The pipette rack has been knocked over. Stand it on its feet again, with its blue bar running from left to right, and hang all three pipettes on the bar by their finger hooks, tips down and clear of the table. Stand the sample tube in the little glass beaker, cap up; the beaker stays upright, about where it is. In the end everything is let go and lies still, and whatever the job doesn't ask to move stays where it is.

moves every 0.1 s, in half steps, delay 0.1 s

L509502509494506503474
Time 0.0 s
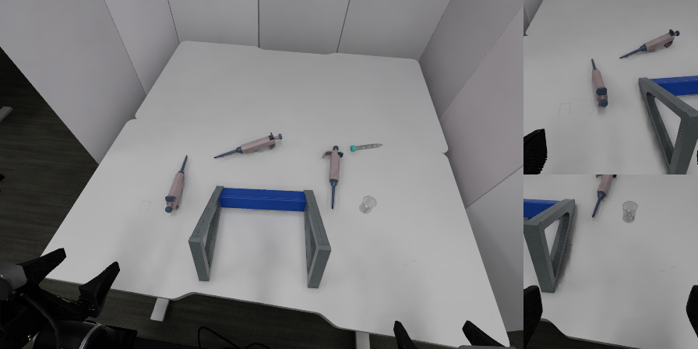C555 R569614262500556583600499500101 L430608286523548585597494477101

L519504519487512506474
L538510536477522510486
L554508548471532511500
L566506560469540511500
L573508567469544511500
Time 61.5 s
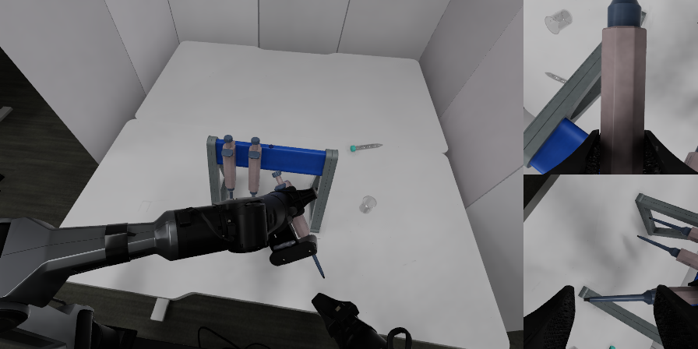C555 R529624269458563565456423547055 L519617319536573559412548494026

L531458544587530551490
L531458542578522546490
L533458539569516540490
L528468538547510529490
L524480537532506521490
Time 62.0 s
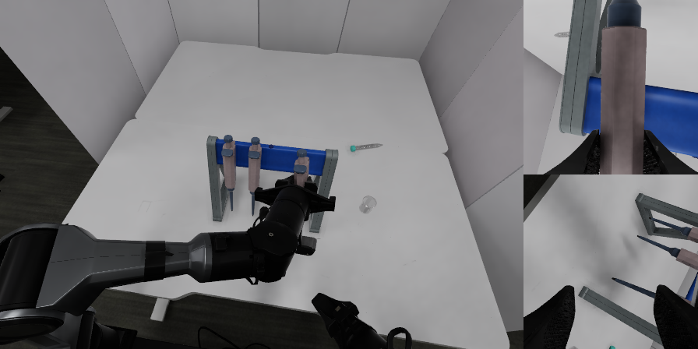C555 R529624269458563565456423547055 L523610327531547582405517526026

L518492523518504513490
L508498515512504510490
L505500507507502507490
L505500505505502505490
L505500503505502505490
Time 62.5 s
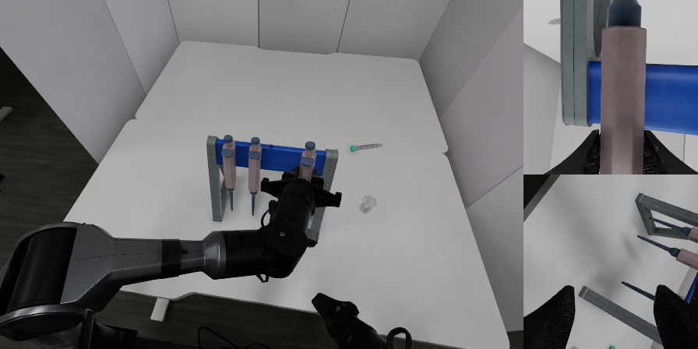C555 R529624269458563565456423547055 L526607331530540587405507530026

L505502503505502505490
L503502504505502505490
hold
hold
hold
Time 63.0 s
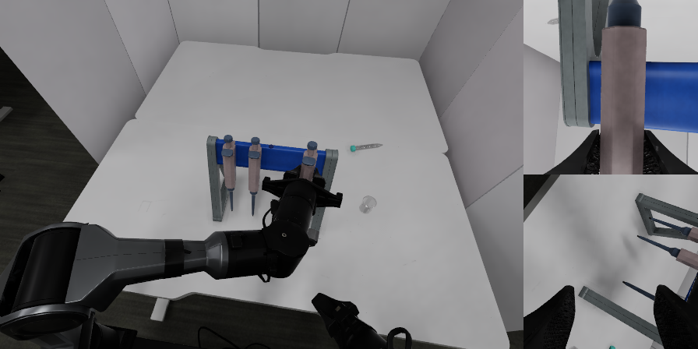C555 R529624269458563565456423547055 L527608331530539587405505531026

hold
hold
L502504514496498501490
L504508528494496501490
L506512540492496501490
L509516545488496500490
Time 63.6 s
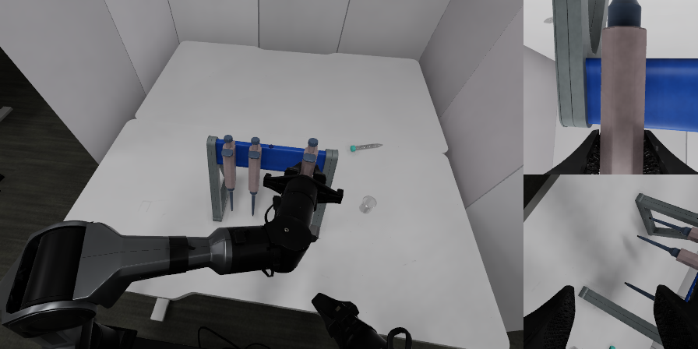C555 R529624269458563565456423547055 L527608334528539588404503529026

L512516537488498500490
L514512526490500500490
L513520508492502499490
L512530496493502497490
L508536489495502497490
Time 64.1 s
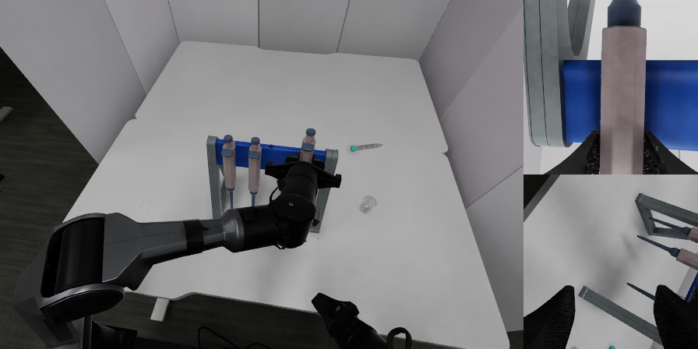C555 R529624269458563565456423547055 L527610342524543587403502525026

L508542487495502497490
L508538487
L508534487
L506526489
L507518491
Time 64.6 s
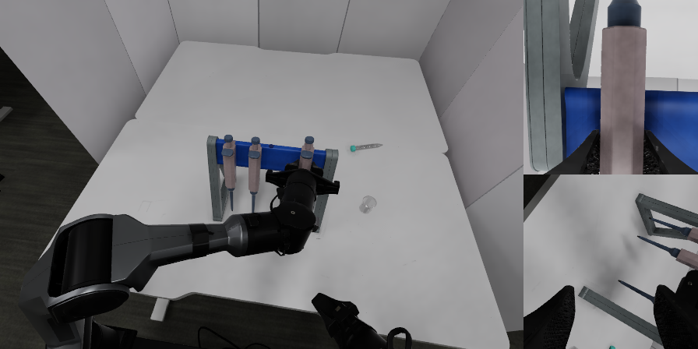C555 R529624269458563565456423547055 L527615341524544587403504525026

L507514491
L507514491
L507514491498504498516
L507514491498504498516
L505510493498504498513
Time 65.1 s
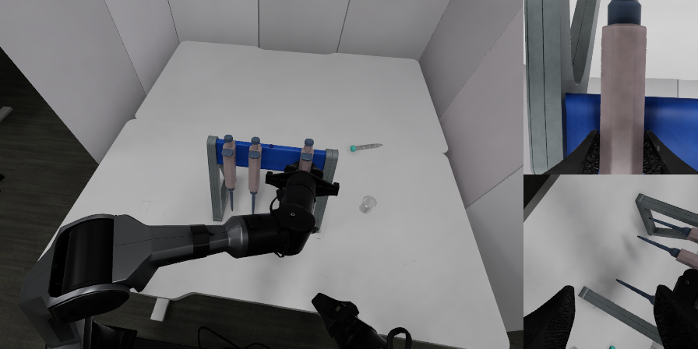C555 R529624269458563565456423547055 L527616340524544587403504525033

L505506493
L503504495
hold
hold
hold
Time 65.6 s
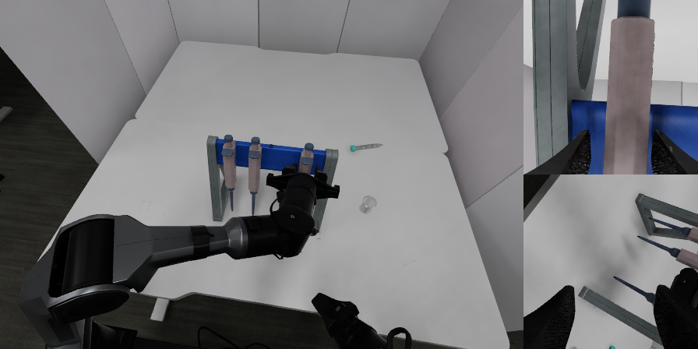C555 R529624269458563565456423547055 L528617340526544586404505526040

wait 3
L495492481
L490486461
L480486436504502501500
L469488422508504501500
L467510418513506508500
L469528422516508514500
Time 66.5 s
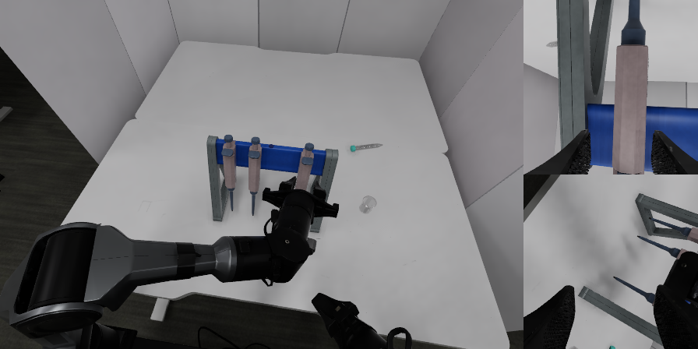C555 R529624269458563565456423547055 L527617330528544585405504530040

R506500509500506498481 L472554427518510523500
R511500520499512494481 L475572431521512531500
R522500539496524490491 L478572441521512531500
R528498550494532487500 L482572448521512531500
R534496561491538483500 L484554464516510524500
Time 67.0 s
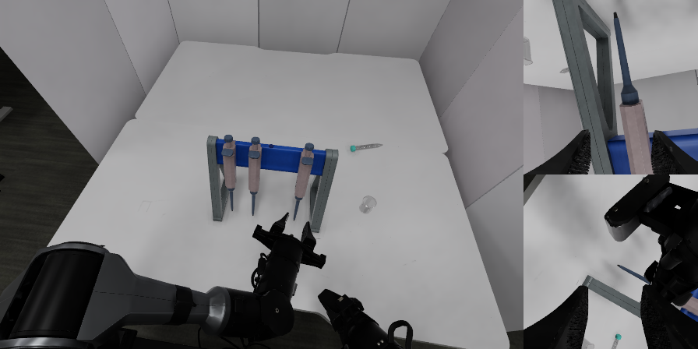C555 R533624273466565568459425551037 L521631312531540586410482540040

R539494567489540483500 L486536476513508516500
R544494572487540484500 L491516491509504509500
R544496576488538486500 L494504499507500505500
R547496580486538488500 L495498505507498503500
R550496583484538490500 L495496505507496503500
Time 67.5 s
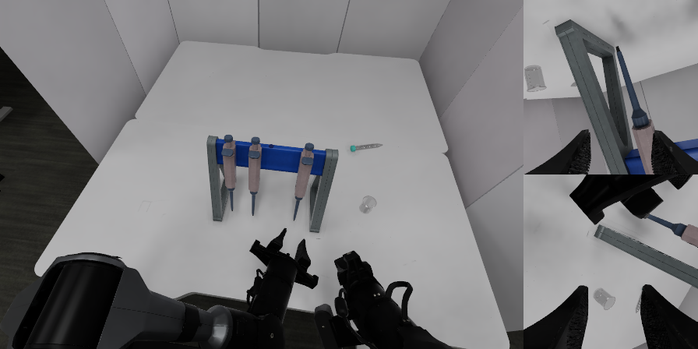C555 R542623287494573569468434568037 L520637307533539586415473544040

R553494591485536494500 L495498505507496503500
R556494596486534498500 L495496505504498501500
R565498603484532502500 L497496505
R572502608485532504500 L499498504
R583506614485530508500 L499498504
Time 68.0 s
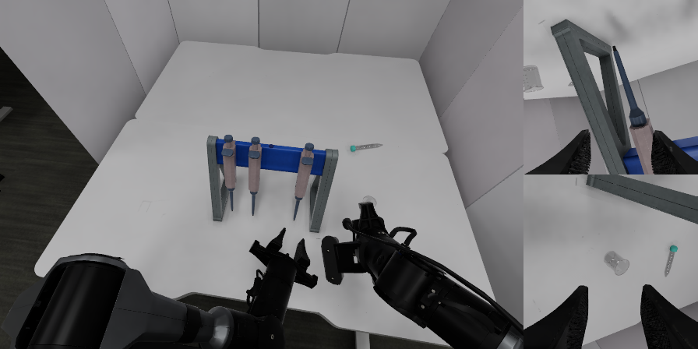C555 R555623305515580558486444581037 L520637307532537587414472543040

R591508617487530510500 L498498502
R591508625492524511500
R587508630494520513500
R578510637500512512500
R571512645504506512500
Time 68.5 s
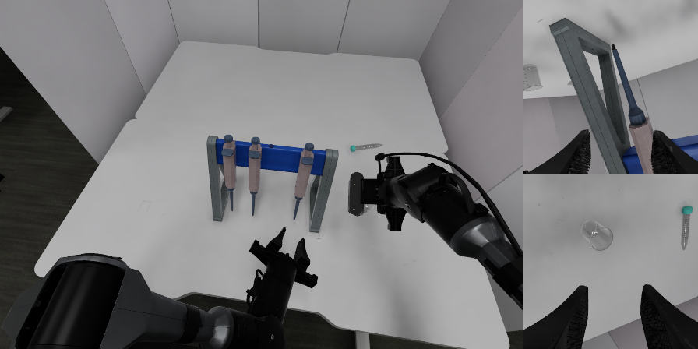C555 R574625330520586548506451587037 L520637307532537587414472543040

R558516651507498507500
R550520652509494505500
R542528653511488504500
R538536652512486502500
R534546649514482500500
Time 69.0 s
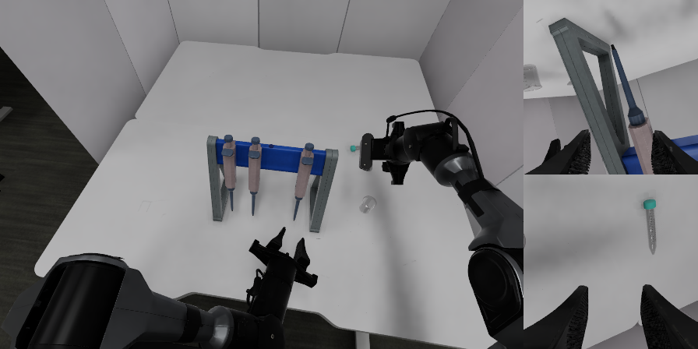C555 R585631361515585551506448585037 L520637307531537587414472543040

R529554647516482499500
R522566636516480498500
R518572627518480497500
R512570601515482496500
R509566582514486496500
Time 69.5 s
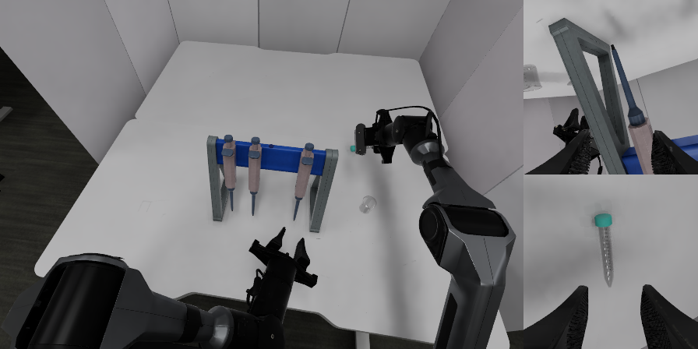C555 R589646388508580560494440580037 L520637307531537587414472543041

R506550554510490498500
R506536536508494499500
R507516521506498501500
R508500513506500501500
R509492509506502501500
